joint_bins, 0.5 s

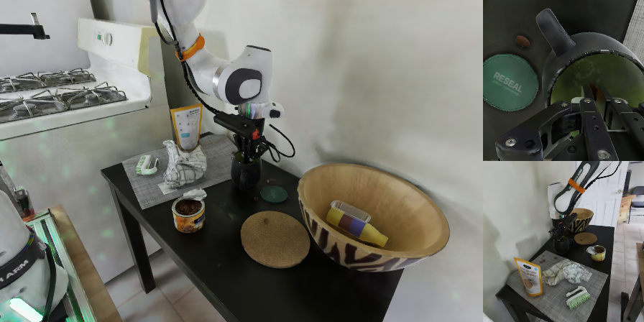R joints -3 26 4 -116 0 143 -2, 600 13 86, -1 4 -100, -3 100 4, 11. Camera 108 -441 503, 61 60 -53, 72 -69 4

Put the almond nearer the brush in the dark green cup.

127 128 129 128 127 129 127 1
